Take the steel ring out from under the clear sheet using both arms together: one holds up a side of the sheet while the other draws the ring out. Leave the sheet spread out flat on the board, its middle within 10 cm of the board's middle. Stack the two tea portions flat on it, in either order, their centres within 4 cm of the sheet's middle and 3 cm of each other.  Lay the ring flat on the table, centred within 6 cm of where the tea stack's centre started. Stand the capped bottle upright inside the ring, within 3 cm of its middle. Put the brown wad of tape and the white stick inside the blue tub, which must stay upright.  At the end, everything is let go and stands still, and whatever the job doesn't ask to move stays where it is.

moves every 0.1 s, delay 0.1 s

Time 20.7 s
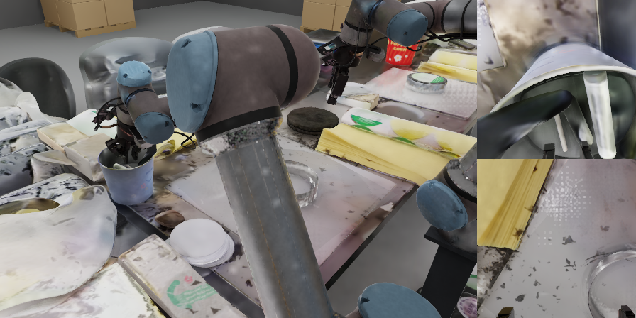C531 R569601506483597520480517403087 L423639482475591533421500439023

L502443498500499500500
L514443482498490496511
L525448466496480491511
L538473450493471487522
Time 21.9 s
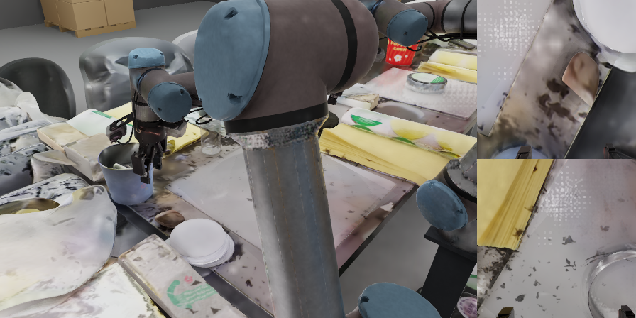C531 R569601506483597520480517403087 L447635450492600505476503403065

L524540469496482492509
L514529482498489495505
L507519490499495498500
L503511495
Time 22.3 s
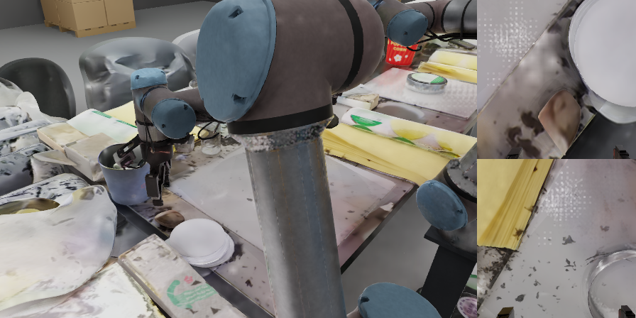C531 R569601506483597520480517403087 L454645441500600500494500400076

L501505497
L500502499
hold
hold
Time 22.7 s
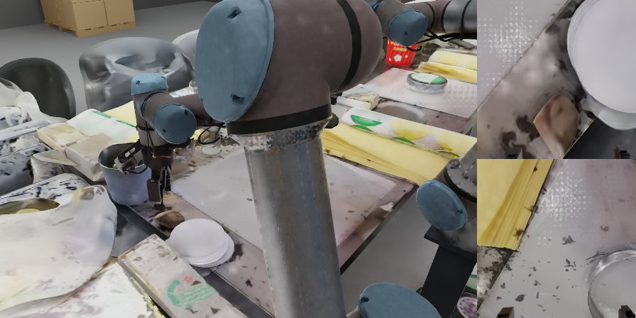C531 R569601506483597520480517403087 L454647440500600500495500400077

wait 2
L504510502500496500500
L508520504500493500500
L510539504500491500500
L510554505500491500500
L508557504500494500500
L505556502500496500500
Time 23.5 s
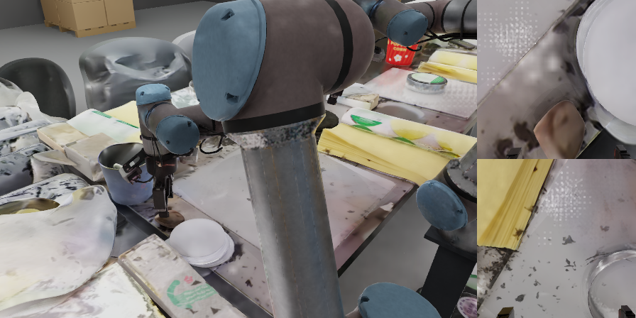C531 R569601506483597520480517403087 L456654441500600500501500400077

L504541501500498500460
L502527501500499500460
L502515501500500500460
L501507501
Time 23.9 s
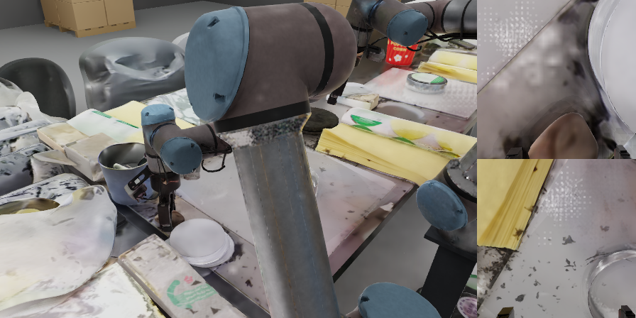C531 R569601506483597520480517403087 L457666441500600500504500400069

L501503501500500500460
L501501501500500500460
L501501500500500500460
L501501500500500500460
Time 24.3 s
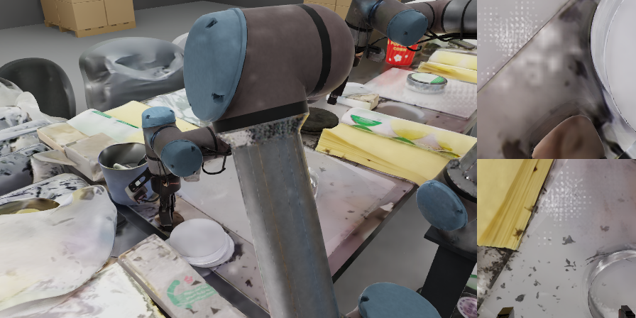C531 R569601506483597520480517403087 L457666442500600500504500400043

L501501500500500500460
hold
L500500500
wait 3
L500490500
L500480500
L500458500
L499437501
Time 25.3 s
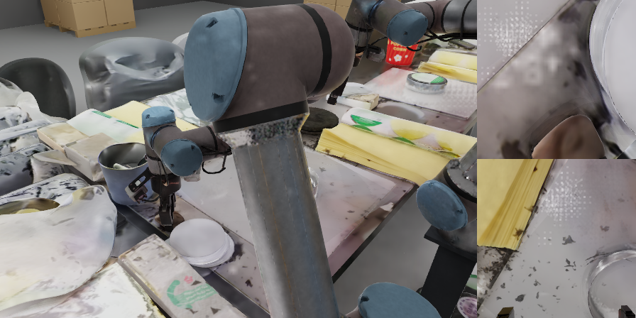C531 R569601506483597520480517403087 L457665441500600499504499400043

L497418504501502501490
L495404506501504501490
L485401517501514501490
L476401528501522502490
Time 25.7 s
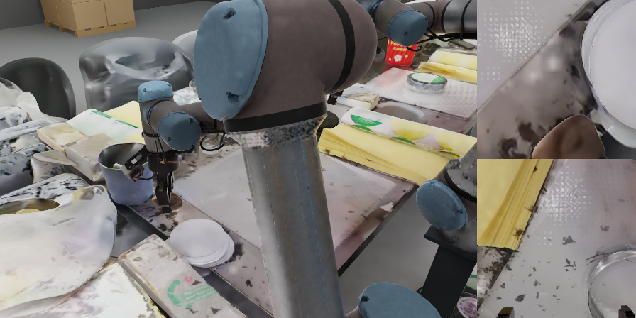C531 R569601506483597520480517403087 L456648442500600500503500400043

L464417540501533502490
L456433549501541503490
L450455556501547503490
L447472559501550504490
